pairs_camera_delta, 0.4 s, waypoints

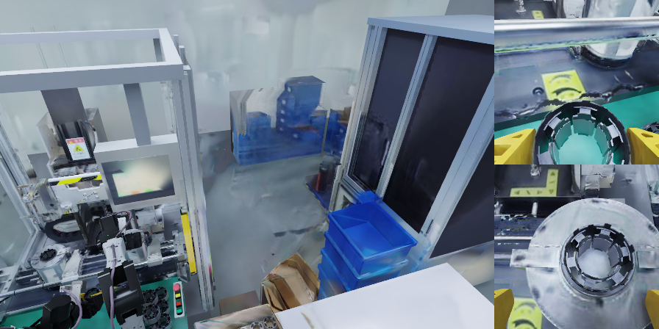R -517 329 1180, -21 26 94, 96 -15 25, 93. L -596 504 1076, 10 -15 98, 99 -10 -12, 60. Camera 1104, 0 -85 -53

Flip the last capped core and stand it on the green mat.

R: position x=-33 y=-5 z=-72 rotation rx=-4.6 ry=-8.2 rz=+9.0 grip=+1 | L: position x=-13 y=-28 z=-63 rotation rx=+1.0 ry=+6.0 rz=-14.8 grip=-41
